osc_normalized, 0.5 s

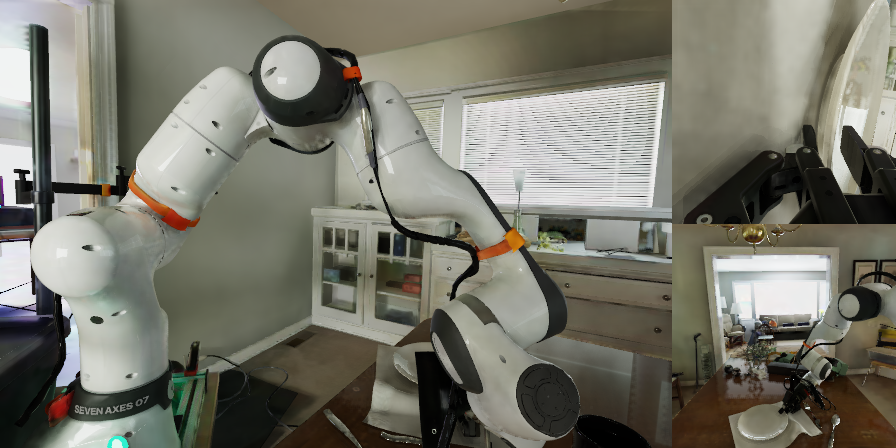R 564 6 27, 25 82 -51, 15 49 86, 26. Camera 173 -535 410, 26 96 -8, 97 -26 2

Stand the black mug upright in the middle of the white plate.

[-0.035, -0.115, 0.043, 0.000, 0.000, 0.000, 0.40]
